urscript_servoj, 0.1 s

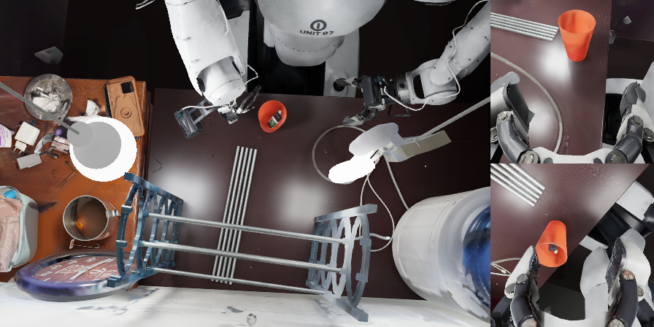R joints -96 81 102 -135 154 35 2, 259 -201 142, 0 0 -100, -84 -54 0, 79. L joints 117 -26 -87 -132 56 -39 -2, 220 101 98, 17 -92 -36, -98 -18 0, 102. Camera 584 -132 1333, -15 -1 -99, -5 100 0
servoj([-1.6670, 1.4212, 1.7825, -2.3554, 2.6907, 0.6083, 0.0363]) # right
rq_move(88) # right
servoj([2.0495, -0.4589, -1.5229, -2.3036, 0.9852, -0.6888, -0.0342]) # left
rq_move(38) # left

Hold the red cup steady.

halt
